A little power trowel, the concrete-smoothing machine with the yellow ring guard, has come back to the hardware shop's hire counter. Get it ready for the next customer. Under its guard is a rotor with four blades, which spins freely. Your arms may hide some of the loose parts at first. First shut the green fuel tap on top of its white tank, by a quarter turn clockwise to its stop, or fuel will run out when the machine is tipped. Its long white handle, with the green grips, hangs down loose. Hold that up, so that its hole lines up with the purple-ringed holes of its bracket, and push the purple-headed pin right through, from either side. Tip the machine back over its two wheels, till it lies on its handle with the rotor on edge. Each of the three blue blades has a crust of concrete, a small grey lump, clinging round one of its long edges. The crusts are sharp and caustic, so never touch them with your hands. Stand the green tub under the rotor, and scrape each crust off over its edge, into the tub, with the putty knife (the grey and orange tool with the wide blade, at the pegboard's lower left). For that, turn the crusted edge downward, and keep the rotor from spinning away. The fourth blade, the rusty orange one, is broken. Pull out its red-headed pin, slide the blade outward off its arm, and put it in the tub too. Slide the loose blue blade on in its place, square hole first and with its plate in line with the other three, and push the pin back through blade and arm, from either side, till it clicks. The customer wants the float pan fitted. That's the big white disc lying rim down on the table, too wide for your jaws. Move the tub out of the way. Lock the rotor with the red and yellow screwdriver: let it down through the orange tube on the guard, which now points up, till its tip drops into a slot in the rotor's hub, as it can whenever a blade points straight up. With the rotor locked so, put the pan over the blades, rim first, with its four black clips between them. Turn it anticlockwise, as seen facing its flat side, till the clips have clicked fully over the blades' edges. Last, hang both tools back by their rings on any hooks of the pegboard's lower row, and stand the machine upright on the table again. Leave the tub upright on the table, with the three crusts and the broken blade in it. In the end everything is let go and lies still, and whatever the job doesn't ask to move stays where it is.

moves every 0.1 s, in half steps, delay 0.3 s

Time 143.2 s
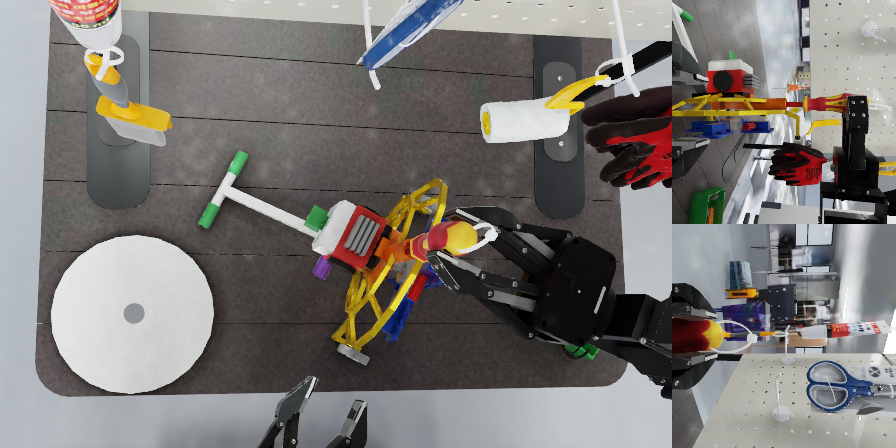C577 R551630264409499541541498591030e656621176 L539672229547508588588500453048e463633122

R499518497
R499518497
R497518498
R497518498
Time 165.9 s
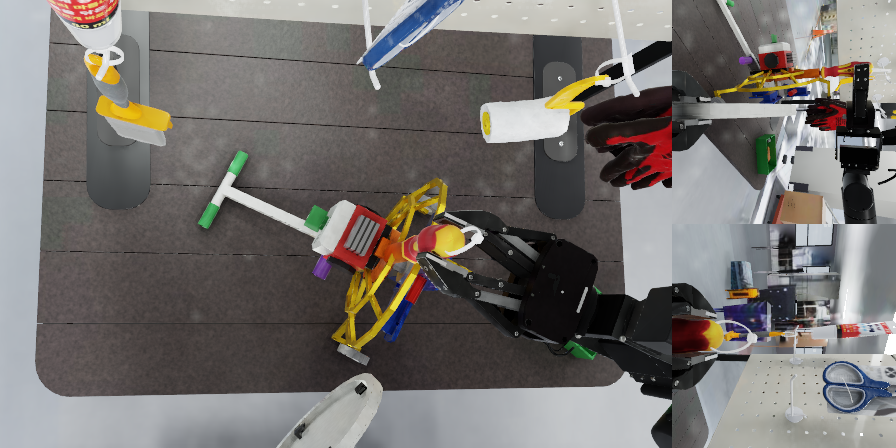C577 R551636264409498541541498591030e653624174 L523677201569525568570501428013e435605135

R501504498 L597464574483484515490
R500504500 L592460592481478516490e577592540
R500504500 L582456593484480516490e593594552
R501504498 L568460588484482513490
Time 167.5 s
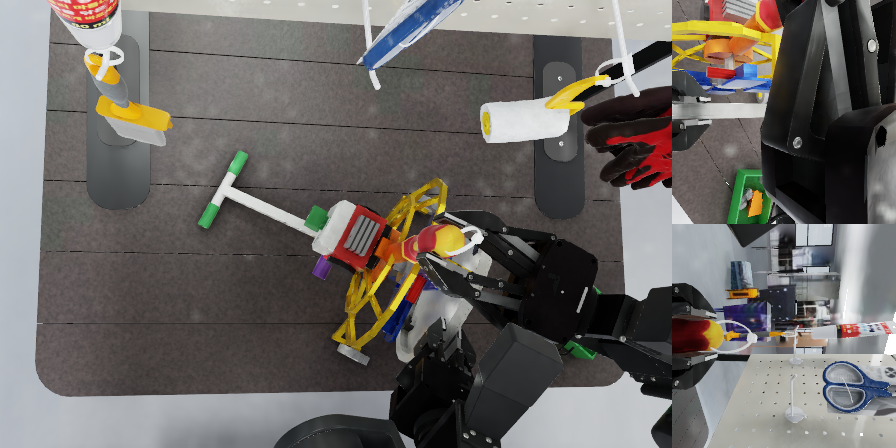C577 R551636264409498541541498591030e653624174 L565668243529576558589501454013e485636170

R501504498 L503496502
R500504500 L503496502
R500504500 L503496502
R501504498 L503496502
R501504498 L503496502
R500504500 L503496502
R500504500 L503496502
R501504498 L503496499
R501504498
R500504500
R500504500
R501504498
R501504498
R500504500
R500504500
R501504498
R501504498
R500504500
R500504500
R501504498 L488502506
R501504498 L477502513
R500504500 L478502511
R500504500 L482498512
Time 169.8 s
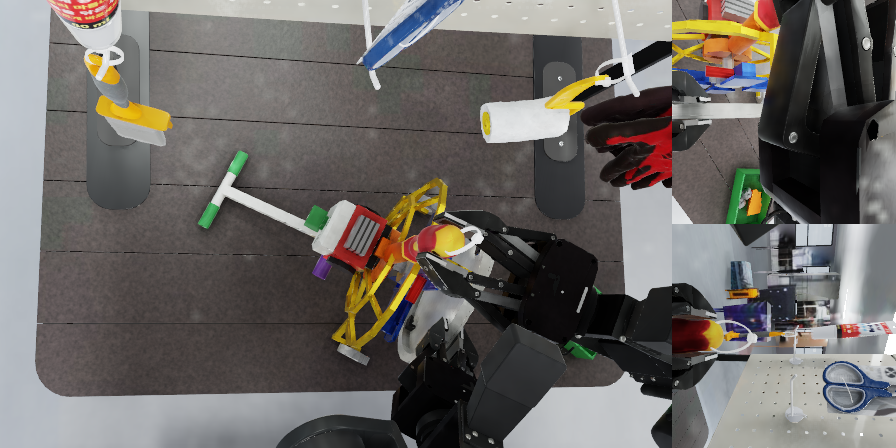C577 R551636264409498541541498591030e653624174 L566668243530576558589501454013e485636170

R501504498 L483498510
R501504498 L483500510e480488511
R500504500 L487500508e482488512
R500504500 L484502509
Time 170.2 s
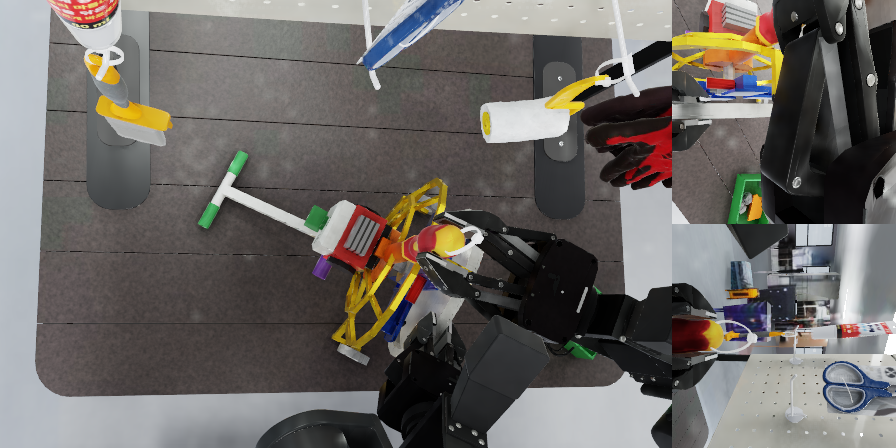C577 R551636264409498541541498591030e653624174 L562668244530576557589500454013e483635171

R501504498 L488502506
R501504498 L487502505497500501490
R500504500 L484502509
R500504500 L485502511
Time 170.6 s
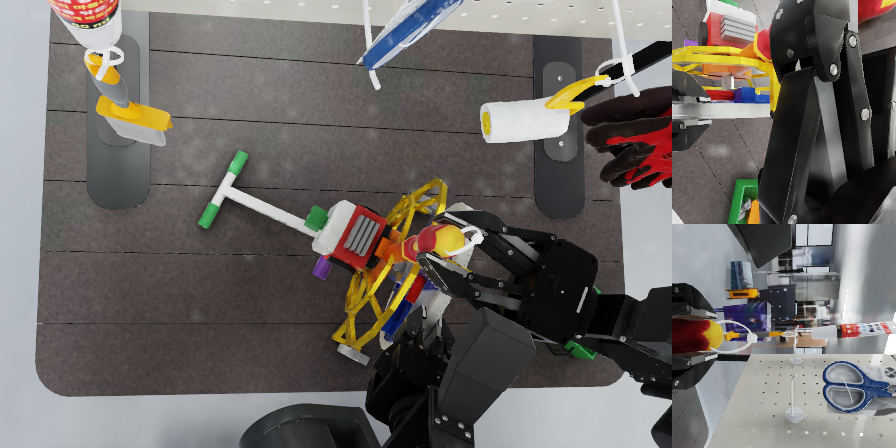C577 R551636264409498541541498591030e653624174 L560668246530576558589500454013e480634172

R501504498 L491502506
R501504498 L495502504
R500504500 L495502504
R500504500 L495502504
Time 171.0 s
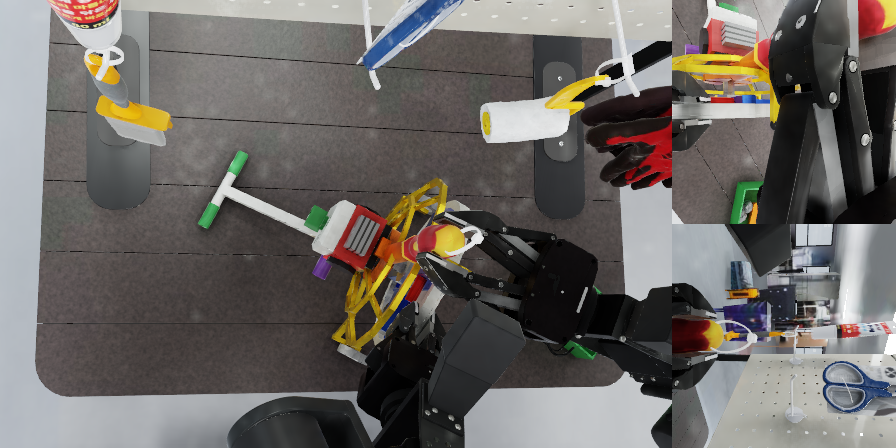C577 R551636264409498541541498591030e653624174 L558668247530577557588500453013e478633173

R501504498 L496502502
R501504498 L496502502
R500504500 L496502502
R500504500 L496502502
R501504498 L496502502
R501504498 L496502502
R500504500 L496502502
R500504500
R501504498
R501504498
R500504500
R500504500
R501504498
R501504498
R500504500
R500504500
R501504498
R501504498
R500504500
R500504500
R501504498
R501504498 L495506494513500495490
R500504500 L492512487525500488490
R499504497 L491516482526500487490
R499504497 L489518480525500488490
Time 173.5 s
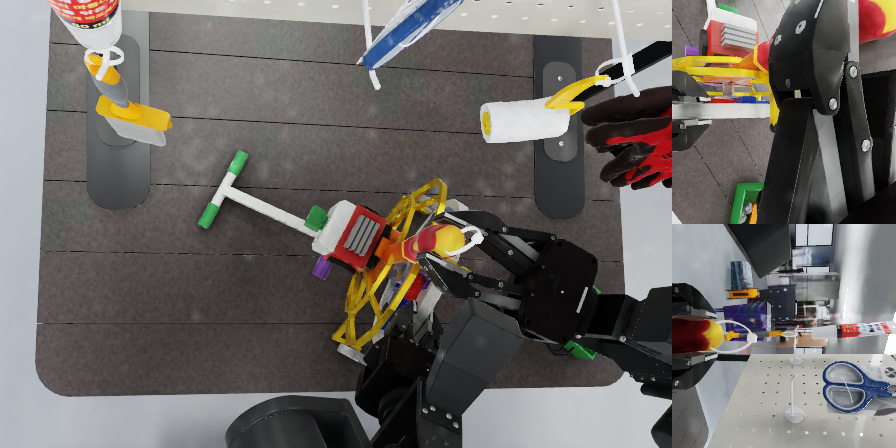C577 R551636264409498541541498591030e653624174 L558668247532574559588500453013e476633170

R499504497 L491518482526500487490
R499504497 L491520482526500487490
R499504497 L491520484525498488490
R499504497 L493522485522498489490
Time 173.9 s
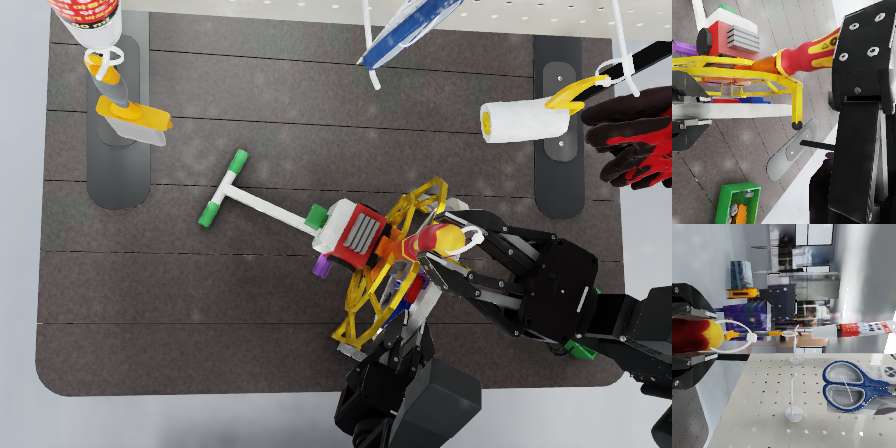C577 R551636264409498541541498591030e653624174 L557671245538558572588500453013e467634160

R499504497 L496514492512500494490
R499504497 L496510495509500494490
R499504497 L499506497516500491490
R499504497 L498508496518498491490
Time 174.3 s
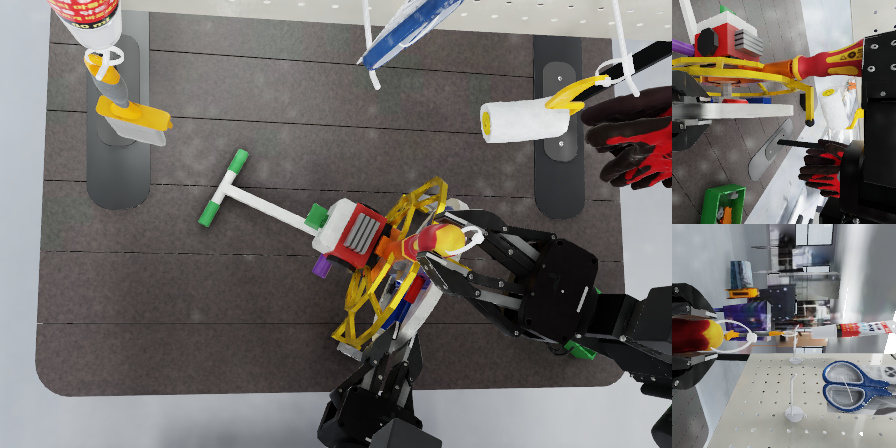C577 R551636264409498541541498591030e653624174 L555674242542541581588501453013e463634150

R499504497 L498510496517498490490
R499504497 L498508496516500491490
R498504499 L498510496513500492490
R498504499 L497512498512498494490
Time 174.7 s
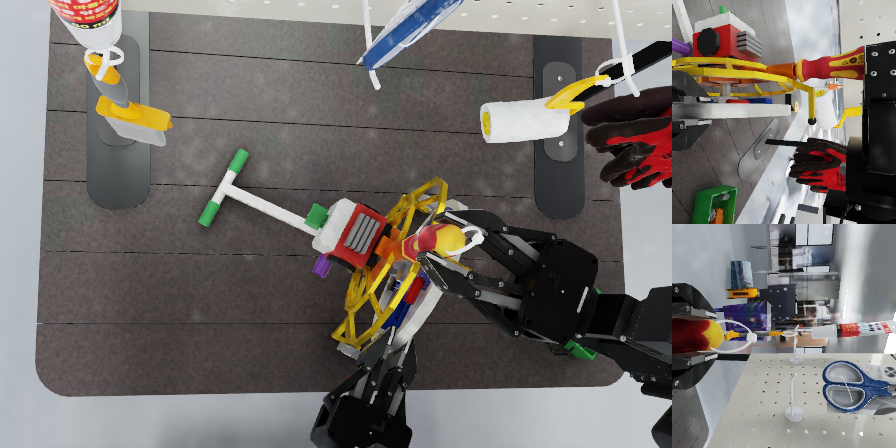C577 R551636264409499541541498591030e653624174 L555675242545527585588501453013e464635146

R498504499 L498516496512498494490
R498504499 L497514498
R498504499 L498514499
R499504497 L498512499
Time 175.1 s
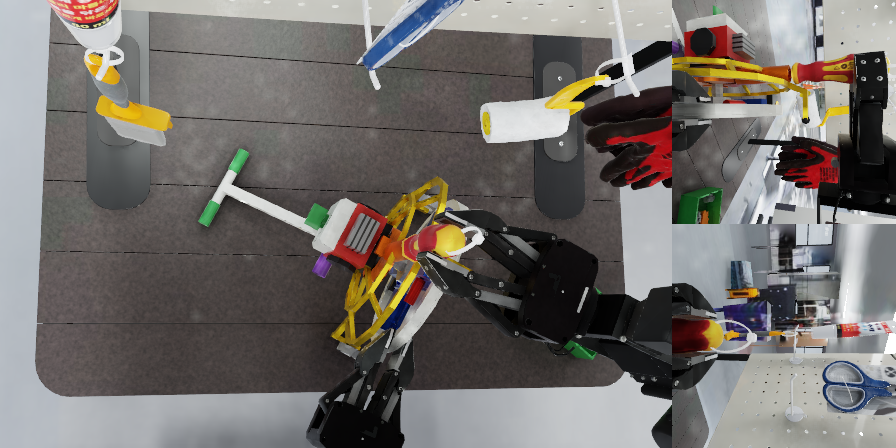C577 R551636264409499541541498591030e653624174 L555675241546514588588501453013e466636144

R499504497 L498512499
R498504499 L498512499
R498504499 L498512499
R498504499 L498512499
R498504499 L498512499
R499504497 L498512499494498501514
R499504497 L498510499
R498504499 L499504497497500501507
R498504499 L504492498
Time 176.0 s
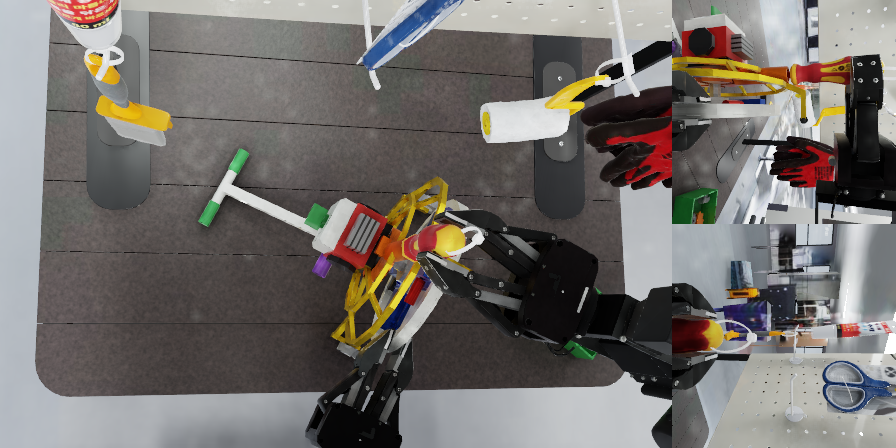C577 R551636264409499541541498591030e653624174 L555676241546513588588501453014e467637143

R498504499 L494488477496500499500
R498504499 L483486454492500502500
R498504499 L461494444484504506500
R499504497 L445502443477508509500
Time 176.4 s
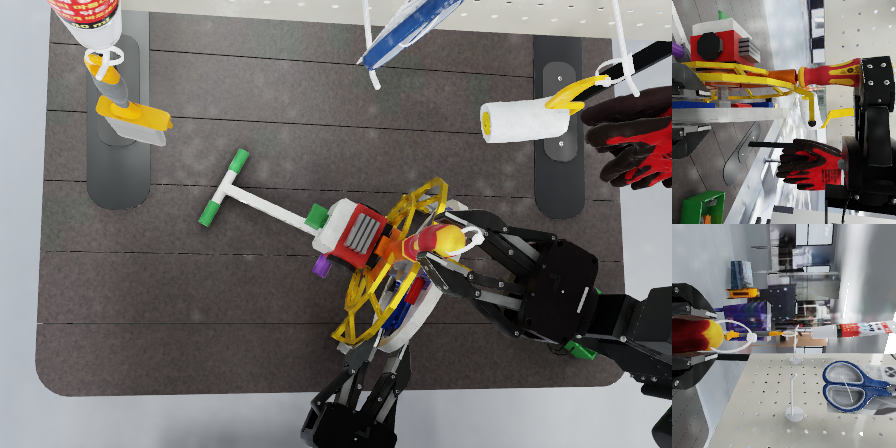C577 R551636264409499541541498591030e653624174 L553677241545515588589502454023e465636143

L422514466483514508500
L415528483491518503500
L410540514492518504519
L421544530492518504519
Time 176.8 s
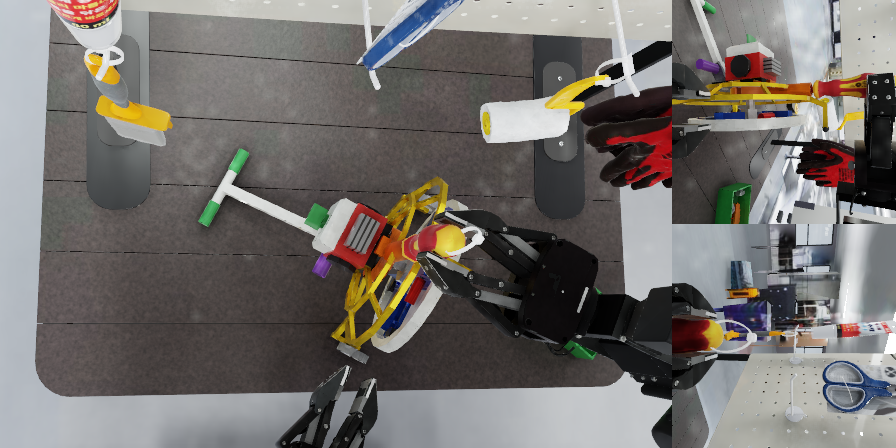C577 R551636264409499541541498591030e653624174 L543678231548528583587502450023e453628139

L438528540496512502513e492490512
L457522531496510502500
L481508516
L497498508
